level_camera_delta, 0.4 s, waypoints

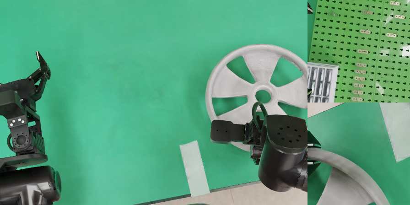R 258 1191 423, 2 99 16, 13 -16 98, 19. L -315 972 572, -23 -13 96, 97 -11 22, 107. Camera 1233, 0 91 42, 100 0 0

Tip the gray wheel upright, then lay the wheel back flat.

R502520501483504503481
